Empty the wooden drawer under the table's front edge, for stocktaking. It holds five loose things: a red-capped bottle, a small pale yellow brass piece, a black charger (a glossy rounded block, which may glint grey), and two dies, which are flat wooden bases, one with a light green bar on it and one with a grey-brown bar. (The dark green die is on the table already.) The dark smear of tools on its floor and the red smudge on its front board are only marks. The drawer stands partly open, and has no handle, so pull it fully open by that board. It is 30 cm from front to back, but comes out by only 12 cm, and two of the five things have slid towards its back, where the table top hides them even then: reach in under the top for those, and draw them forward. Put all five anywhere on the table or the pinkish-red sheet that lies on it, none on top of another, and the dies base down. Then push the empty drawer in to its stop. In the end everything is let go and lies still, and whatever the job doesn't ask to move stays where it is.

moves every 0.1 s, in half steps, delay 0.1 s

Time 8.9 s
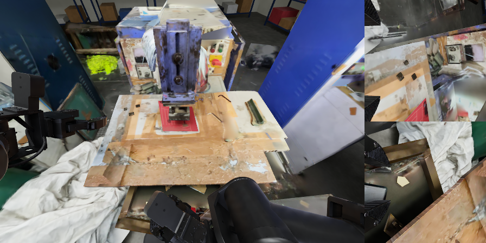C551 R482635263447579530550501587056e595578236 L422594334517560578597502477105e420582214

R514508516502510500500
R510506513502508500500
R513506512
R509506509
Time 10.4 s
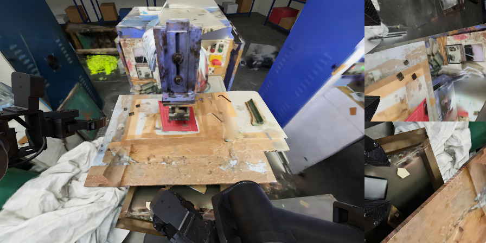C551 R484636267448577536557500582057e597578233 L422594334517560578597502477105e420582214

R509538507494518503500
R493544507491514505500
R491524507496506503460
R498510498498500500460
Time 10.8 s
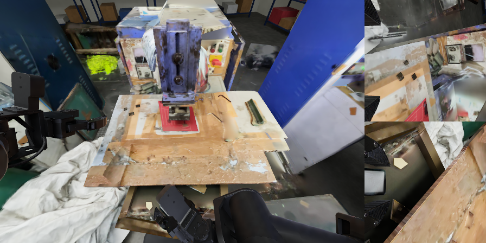C551 R485642270449576540566504575052e597579229 L422594334517560578597502477105e420582214

R496500498500500500460
R498500498500500502460
R498500498498500502460
R501502496498500500460
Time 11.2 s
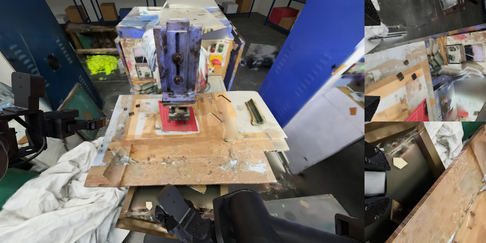C551 R485642270449576540566504575043e597580229 L422594334517560578597502477105e420582214

R500480502502498498490
R499460504504494499490
R496444503506494503490
R498444502506496501490
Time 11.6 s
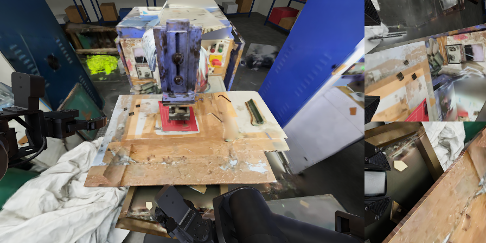C551 R485638269449576540564503577043e597579230 L422594334517560578597502477105e420582214

R498468498
R495484505
R499494504
R498496502
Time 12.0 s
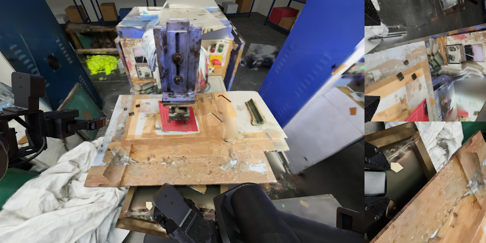C551 R485633269449576540563501578043e597579231 L422594334517560578597502477105e420582214

R498496502
R500496502
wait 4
R499478496500498500490
R499456492502494500490
R495424505504490501490
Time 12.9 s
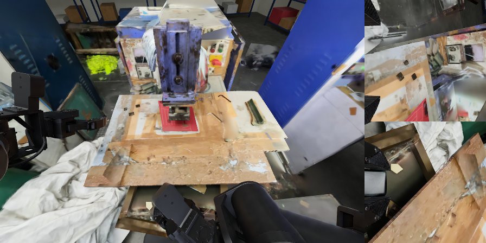C551 R485630268448576539562501579043e597579232 L422594334517560578597502477105e420582214

R496406518504490499490
R491412555508490501490
R492430576510488501490
R499462587506488499490
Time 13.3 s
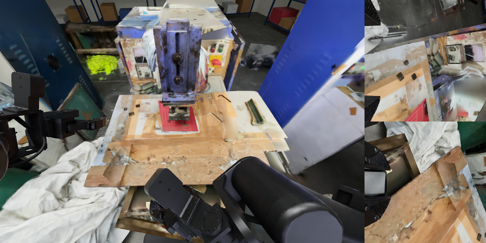C551 R484614273445576536555499584043e594577240 L422594334517560578597502477105e420582214

R497484582500488500490
R504496575500490498490
R507502573500488498490
R504508575498486498490
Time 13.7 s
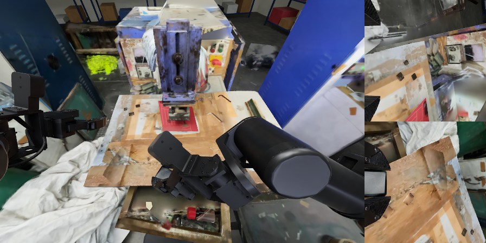C551 R483610287442575531546499589043e594570252 L422594334517560578597502477105e420582214

R507510573498488498490
R504512561500490498490
R504514549501492496490
R503512537498494498490
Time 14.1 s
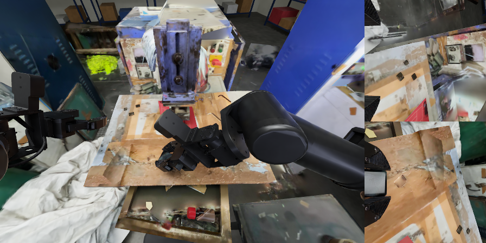C551 R484612300440576524537500593043e595562261 L422594334517560578597502477105e420582214

R500508530500494500490
R501508520
R504510517500498498490
R502508514
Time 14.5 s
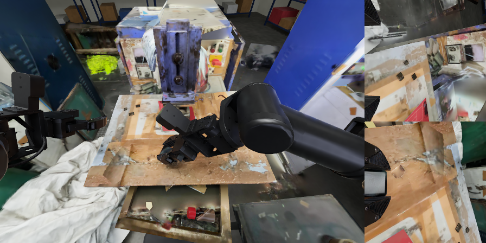C551 R484614306439576522534500594043e595559264 L422594334517560578597502477105e420582214

R500506516500496500490
R498506514
R502508514
R501506510500498498490
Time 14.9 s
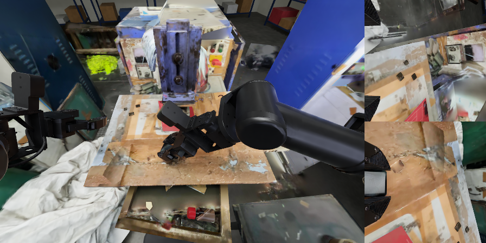C551 R484615309439576521532500595043e595557265 L422594334517560578597502477105e420582214

R499504506500498498521
R498500502500498500521
R498502498498500500519
R502502500498500500509
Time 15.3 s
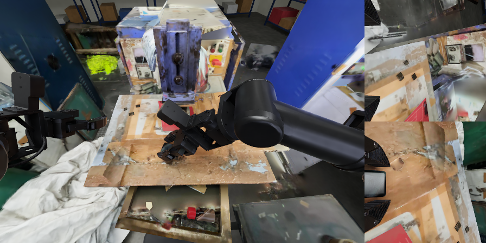C551 R484615310439576520531500595058e595557266 L422594334517560578597502477105e420582214

hold
hold
hold
hold
